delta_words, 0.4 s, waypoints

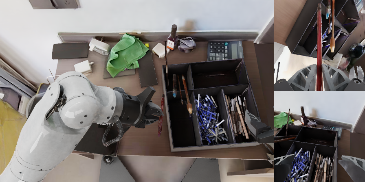R 300 607 174, -21 59 78, 97 1 25, 79. L 19 599 162, 68 73 5, 58 -58 58, 7. Camera 843, -7 93 37, 100 7 0

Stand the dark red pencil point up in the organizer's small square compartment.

L right 33 down 6 away 85 tipaway 0 close 7
